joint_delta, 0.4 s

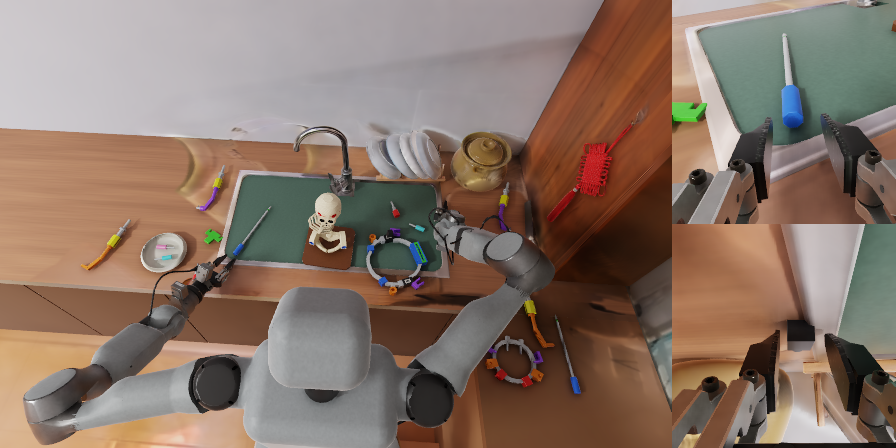R joints -127 -52 50 82 -35 -9 -19, 717 -390 16, 77 -13 -62, 17 99 0, 32. L joints 133 -13 -60 -108 -67 -22 9, 456 369 25, 87 -38 -30, -40 -92 0, 31. Camera -163 -35 1227, 55 3 -84, 6 -100 0

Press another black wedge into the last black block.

R485495505483502501504473 L500500500500500500500501
